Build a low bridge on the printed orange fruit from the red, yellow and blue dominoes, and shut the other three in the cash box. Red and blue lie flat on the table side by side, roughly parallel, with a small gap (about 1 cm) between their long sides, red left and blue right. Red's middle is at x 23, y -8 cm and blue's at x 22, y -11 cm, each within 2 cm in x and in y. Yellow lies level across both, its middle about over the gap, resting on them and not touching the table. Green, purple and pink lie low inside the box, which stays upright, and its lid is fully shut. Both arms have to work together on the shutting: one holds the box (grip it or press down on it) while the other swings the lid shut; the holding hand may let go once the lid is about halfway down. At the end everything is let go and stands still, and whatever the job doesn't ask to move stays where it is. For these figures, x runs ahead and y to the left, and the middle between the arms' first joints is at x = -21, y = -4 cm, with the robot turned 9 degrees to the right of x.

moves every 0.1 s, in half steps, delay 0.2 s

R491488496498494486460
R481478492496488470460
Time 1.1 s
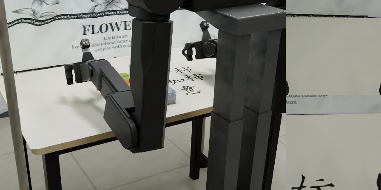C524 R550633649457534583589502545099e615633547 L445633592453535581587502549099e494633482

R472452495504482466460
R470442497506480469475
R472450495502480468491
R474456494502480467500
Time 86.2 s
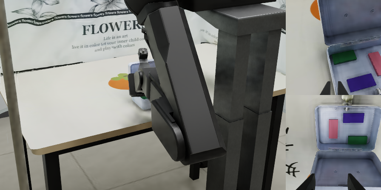C524 R513615576501600500411501455035e555533624 L500635556482555581598502520008e521614440

R469492556499506502500e517500508 L508508498e495500497
R474504542497506503500e510504506 L505508497
R483500538 L508508498
R482498536 L505508497
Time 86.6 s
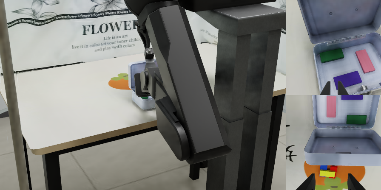C524 R508612586500600500411500455035e558534625 L504634556484555582598501519008e523614440

R490502517496504501500e504490501 L506506498
R494508510e497476497 L506506498
R500504523 L503506497
R497506513 L501506498
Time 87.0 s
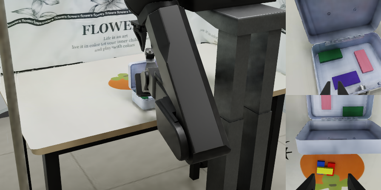C524 R504613590499600497410498457035e558536626 L504634556484555582598501518008e523614440

R495510512e492474492 L501504498
R494510510e487462489
R500504525508498498500
R492500508
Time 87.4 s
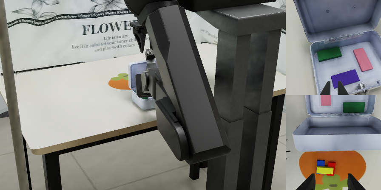C524 R504615593499600498410498457035e558532625 L505635556485556582598500518008e523614440

R496502499e487482491 Le489502499
R497502497e487482491 Le489502499
R500496500
R497496497
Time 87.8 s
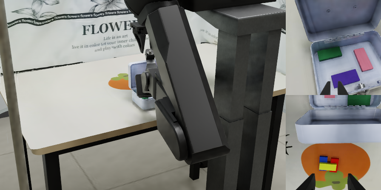C524 R504616596499600499410499457035e557529624 L505635556485556582598500519008e522614440

R498498494
R497498495
hold
hold
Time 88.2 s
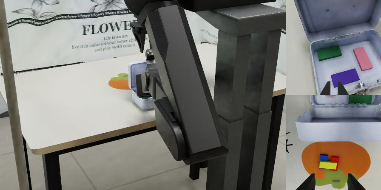C524 R503616596499600500410499457035e556528624 L505635556485556582598500518008e521614439

hold
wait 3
R500514500500500500495 L497510505
R499528502500500500495 L494520510
R500536500500500500494 L494526508
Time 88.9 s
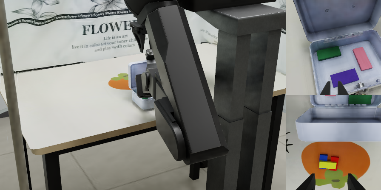C524 R503616595499600500410500456034e556527623 L505636556485556582598500518008e521614439

R501538498e489514497 L493522506
R501534498e488510495 L495518503
R501520504 L495512503
R499516502 L495508503
